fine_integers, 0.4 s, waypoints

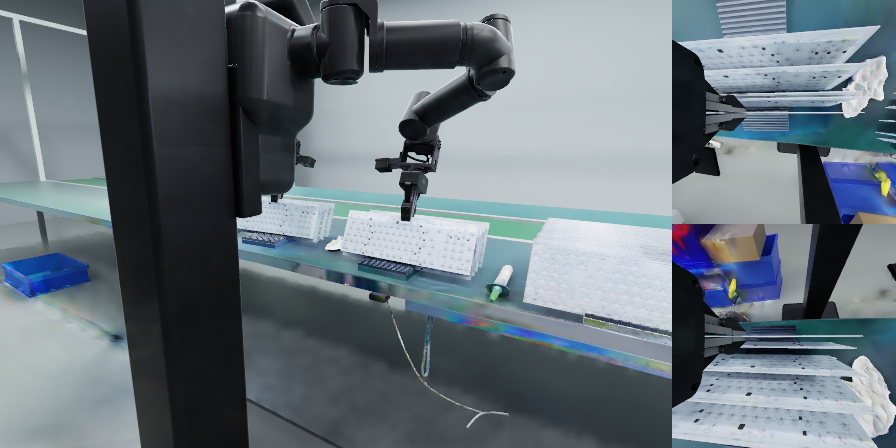R 271 -270 133, -40 1 -91, 91 -2 -40, 3. L 324 254 133, -38 -3 -92, -92 -7 38, 3. Camera -649 -621 321, 83 52 -21, 54 -84 0
27069,-27016,13301,-20147,-19672,4187,280,32362,25362,13294,20764,-19236,-3809,280

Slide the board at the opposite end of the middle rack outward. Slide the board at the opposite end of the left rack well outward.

26078,-26934,13317,-20113,-19654,4206,0,30472,25140,13320,20741,-19212,-3803,0
